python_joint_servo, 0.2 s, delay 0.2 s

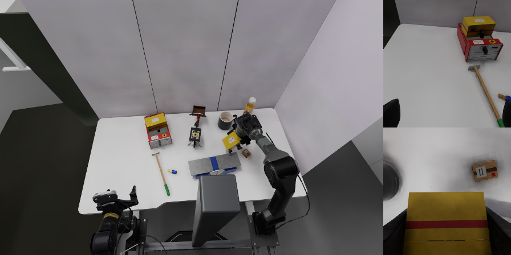R joints 16 108 -85 -16 63 93, 405 -253 165, 24 -16 -96, -93 -32 -18, 66. L joints 1 1 -27 0 61 -4, 114 310 254, 86 3 -51, 8 -100 6, 99. Camera -127 34 1072, 55 -3 -84, -5 -100 0
right.servo_j([0.281, 1.878, -1.478, -0.275, 1.094, 1.619])
right.gripper.move(0.066)
left.servo_j([0.021, 0.020, -0.479, 0.000, 1.062, -0.075])
left.gripper.move(0.099)

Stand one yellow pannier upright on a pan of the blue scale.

right.servo_j([0.149, 1.764, -1.357, 0.082, 1.050, 1.536])
right.gripper.move(0.025)
